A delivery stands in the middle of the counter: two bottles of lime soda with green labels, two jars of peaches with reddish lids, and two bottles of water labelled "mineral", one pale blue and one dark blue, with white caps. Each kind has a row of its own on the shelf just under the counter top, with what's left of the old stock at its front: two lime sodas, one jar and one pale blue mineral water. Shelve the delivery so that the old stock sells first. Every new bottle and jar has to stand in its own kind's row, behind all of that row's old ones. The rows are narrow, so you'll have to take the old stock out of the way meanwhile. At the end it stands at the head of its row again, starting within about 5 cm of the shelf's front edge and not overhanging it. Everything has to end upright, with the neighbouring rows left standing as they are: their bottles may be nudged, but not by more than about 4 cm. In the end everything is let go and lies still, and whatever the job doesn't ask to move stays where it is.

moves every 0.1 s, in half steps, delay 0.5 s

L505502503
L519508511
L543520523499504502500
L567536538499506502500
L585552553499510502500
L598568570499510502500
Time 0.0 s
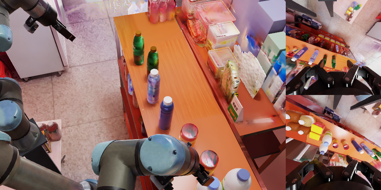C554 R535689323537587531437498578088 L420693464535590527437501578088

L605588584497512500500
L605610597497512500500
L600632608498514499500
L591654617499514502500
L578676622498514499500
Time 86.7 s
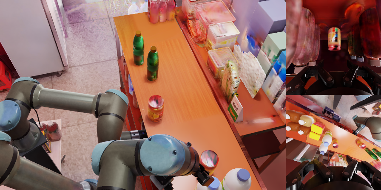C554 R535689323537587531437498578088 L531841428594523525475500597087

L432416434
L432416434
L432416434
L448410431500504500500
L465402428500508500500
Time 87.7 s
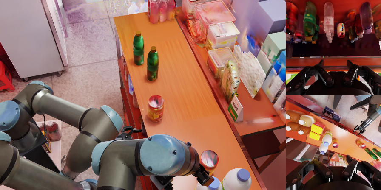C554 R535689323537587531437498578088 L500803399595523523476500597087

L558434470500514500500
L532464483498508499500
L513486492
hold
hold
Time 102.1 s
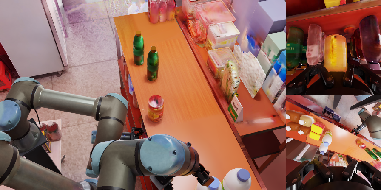C554 R535689323537587531437498578088 L510850420597523509491500600073

hold
hold
hold
L512502504
L523502506500498500490
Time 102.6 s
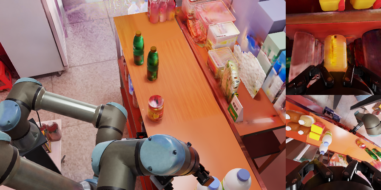C554 R535689323537587531437498578088 L517863424595523519480500598073

L532500510500496500490
L532498510
L534496512498494499490
L530496509
L530496509
L530496506
L529498508501498498490
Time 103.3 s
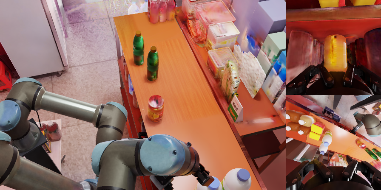C554 R535689323537587531437498578088 L520864425595523521479500598073

L524498507
L521498508
L517502507
L517500504
L515500506
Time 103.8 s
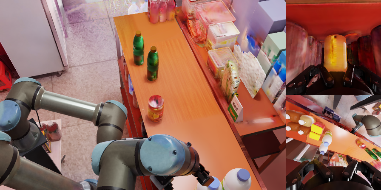C554 R535689323537587531437498578088 L527864427595523523477500597073

L514500505500498500490
L514500505
L512500504
L510500503
L507504505
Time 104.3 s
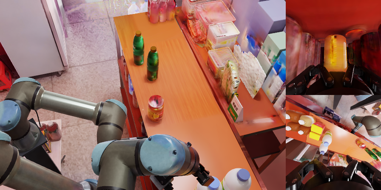C554 R535689323537587531437498578088 L531863428595523523476500597073

L505506503
L503508502
L502506501
L502506501
L502506501
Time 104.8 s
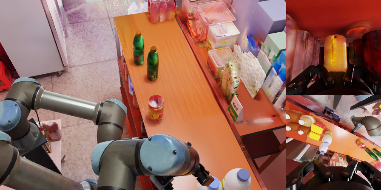C554 R535689323537587531437498578088 L534863428594522524475500597073

L503506502
L503506502
L502506504
L500506503
L500504503
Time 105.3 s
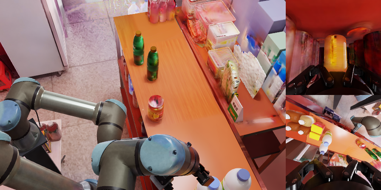C554 R535689323537587531437498578088 L535865429594522524475500597073

L502504501
L503506502
L503506502
L502504501
hold
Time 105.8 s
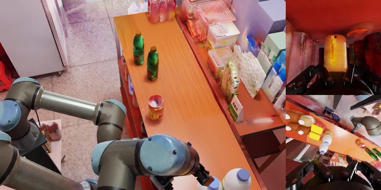C554 R535689323537587531437498578088 L536866429594522524475500597073

hold
hold
hold
L499502502500500500515
L499502502500500500515
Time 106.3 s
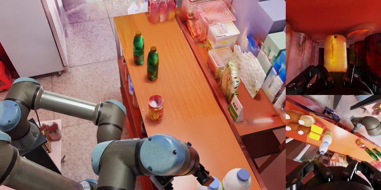C554 R535689323537587531437498578088 L536866429594522524475500597073

L481472496500500500515
L461444489500500503510
L444410485
L440400484
L436394486
L435396488
L435396491
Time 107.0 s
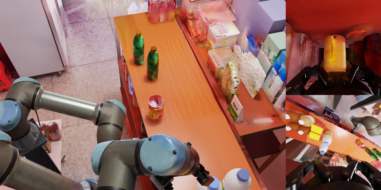C554 R535689323537587531437498578088 L534865429594523524475500597088

L435396491
L434396490
L435396488
L435396488
L437396489
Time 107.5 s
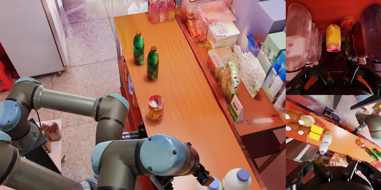C554 R535689323537587531437498578088 L519843426594524524475500597088

L438396490
L440394492
L455388498500506497500
L470382501500512497500
L494396505500518497500
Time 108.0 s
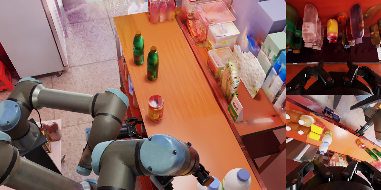C554 R535689323537587531437498578088 L503820424594524524475500597088

L508412506500520500500
L513452506500512500500
L505478503
hold
hold
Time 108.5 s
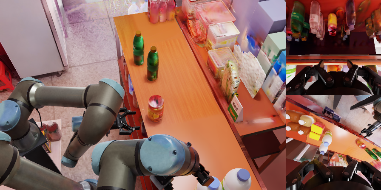C554 R535689323537587531437498578088 L493795423595523520480500598088

hold
L523484502
L545470505
L567454509
L571452511
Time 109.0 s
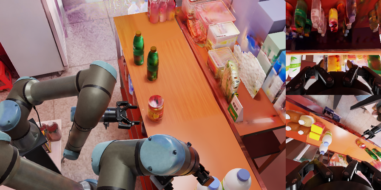C554 R535689323537587531437498578088 L494787424596523513486500599088

L573450511
L573448511
L565454509
L556460508
L531478505
L513488502
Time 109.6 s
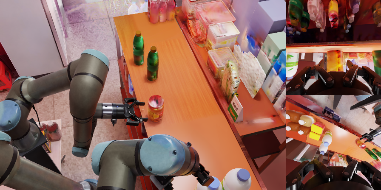C554 R535689323537587531437498578088 L506780426596523513486500599088

L502496501
L502496501
hold
hold
hold
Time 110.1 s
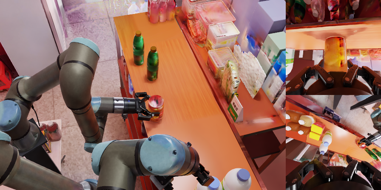C554 R535689323537587531437498578088 L517772427596523513486500599088

L500498500500500500460
L500498500500500500460
L500500500500500500460
L500500500500500500460
L496470499500500500460
L491442499500500500460
L465420494
L441426490500502500490
